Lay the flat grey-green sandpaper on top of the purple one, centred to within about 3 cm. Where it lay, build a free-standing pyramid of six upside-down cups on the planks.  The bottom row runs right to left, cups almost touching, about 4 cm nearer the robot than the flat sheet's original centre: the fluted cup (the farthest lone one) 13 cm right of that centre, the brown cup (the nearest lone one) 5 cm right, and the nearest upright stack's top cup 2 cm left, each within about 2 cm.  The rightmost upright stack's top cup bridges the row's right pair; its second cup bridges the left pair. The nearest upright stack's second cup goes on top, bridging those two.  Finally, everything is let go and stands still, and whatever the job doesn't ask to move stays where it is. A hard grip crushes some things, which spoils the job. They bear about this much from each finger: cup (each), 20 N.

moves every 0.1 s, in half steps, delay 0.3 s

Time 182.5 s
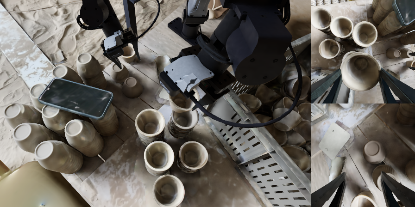C563 R480628352541578453409530471066 L514595301461590484438487577068

R478406501486522441500 L445478566525478550500
R474406498486520441500 L445482562526478552500
R475404500485520442500 L446484559528478551500
R473402501485520442500 L445484557529478553500
R472400504485520442500 L446482556527478554500
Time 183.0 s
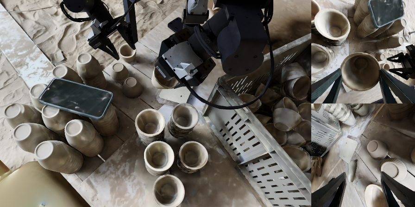C563 R477620355555563445420559488066 L505596317440580495437456564068

R471398502484520445500 L445480557527478554500
R470398503484518445500 L445478557527478554500
R468398504484518445500 L444476556527478554500
R466396505482520446500 L443474554525480555500
R465396507483520448500 L442474552525480555500
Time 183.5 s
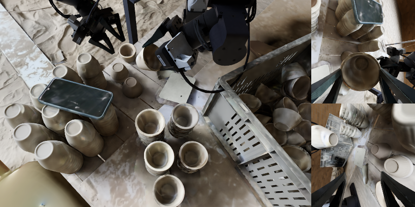C563 R471614356562544435443582501066 L497596330421561498445429544068

R465394507481520449500 L444472548525480555500
R464392506481520449500 L446470548525482555500
R465394507481518453500 L450466541524482553500
R474404507480512468500 L463464520516488542500
R480412509480510477500 L467460511514490538500
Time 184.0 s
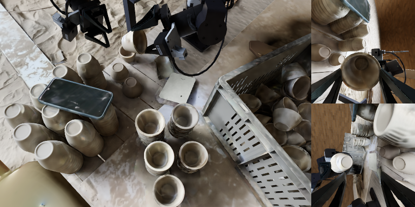C563 R465607357562523425475596509066 L488597345408538494462410521068

R483422511482508483500 L470460507509490534500
R482430512483508486500 L471470518510492531500
R481436511484508491500 L477468512505490527500
R482440510482506496500 L483466502501488522500
R485444510483506498500 L486472499499488519500
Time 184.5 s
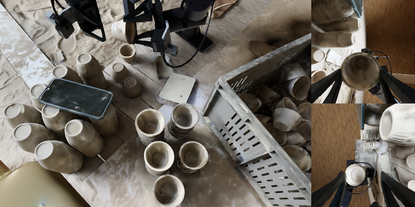C563 R462600357559510420497599510066 L481596354402518490482402505068

R487448509482504501500 L488476500500488516500
R488452511483504502500 L489480501500488516500
R487454509484504504500 L491482500499490514500
R487458509486504503500 L493484499498490513500
R489462508487504505500 L495484498498490513500
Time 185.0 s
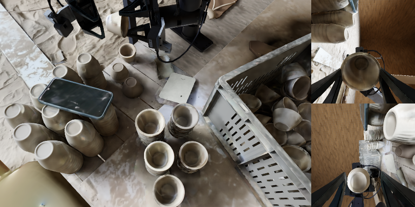C563 R461598357558506419503600509066 L478594357401508487492400498068

R495472507490502503500 L495486496496490509500
R499488503 L499488494495492507500
L500486491492492507500
R500506500 L500490491493494504500
R500506500 L501492493493494504500
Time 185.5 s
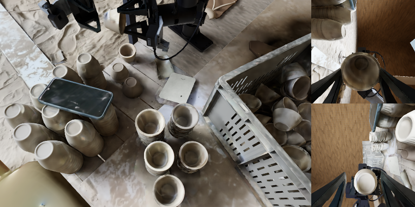C563 R459592358557501418501600502066 L476594359401504486497400494068

R500506500 L501492493493496504500
R499504498 L500494496493496504500
R499504498 L501496497
R499504498
R499504498
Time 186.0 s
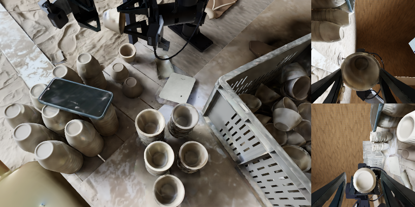C563 R460591358557501417501600501066 L476592359401502483499400496068

R499504498
hold
hold
hold
hold
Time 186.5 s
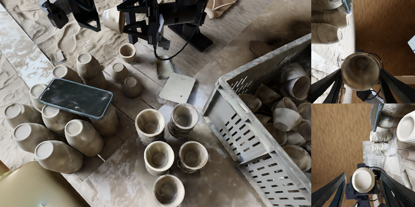C563 R459592358556501417501600502066 L476592358402500482500400498068

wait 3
R507502501
R513502502
R528500505
R541500508
R539496508
R541486508
R535480506
R533480507
R533482507
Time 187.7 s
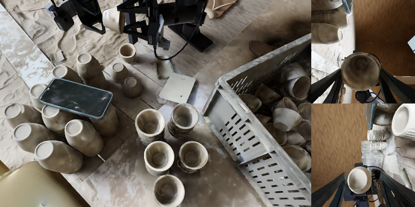C563 R463594359556503417502600505066 L476592358402500482500400498068

R526482506
R525482504
R525484504
R528482505
R526482506
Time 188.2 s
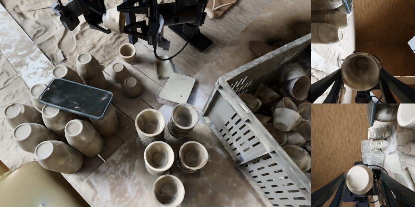C563 R467594359555503417502600504066 L476592358402500482500400498068

R522482506
R517484507495498503495
R513484507496498502495
R514484508496498502495
R514486508
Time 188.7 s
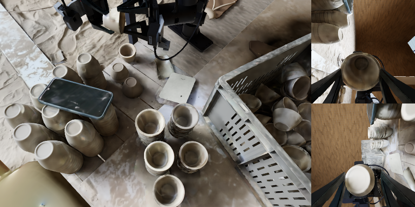C563 R469594358555503417502600504065 L476592358402501482500400498068

R513486507
R512488505
R508492502 L500496500
R504498503
R501500502498500501495
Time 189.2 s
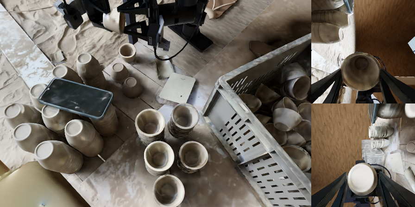C563 R470592359555502417502600504060 L476592358402501482500400497068

R500502500498500501495
hold
hold
hold
hold
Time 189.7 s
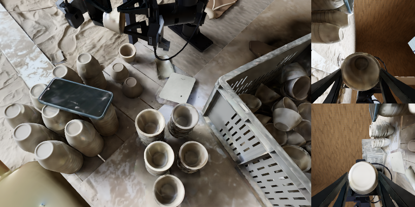C563 R471592359556502417501600504055 L476592358402501482500400497068

R500498500498500501495
R500498500498500501495
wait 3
R500498500498500501495
R500498500498500501507
hold
hold
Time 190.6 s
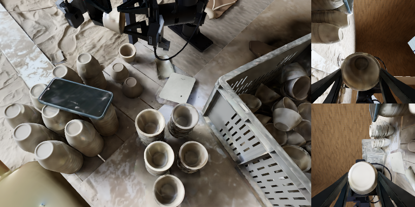C563 R471592359556502417501600503053 L476592358402501482500400498068

hold
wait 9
L499500498502500499516
L499500498502500499516
L499500498502500499510
hold
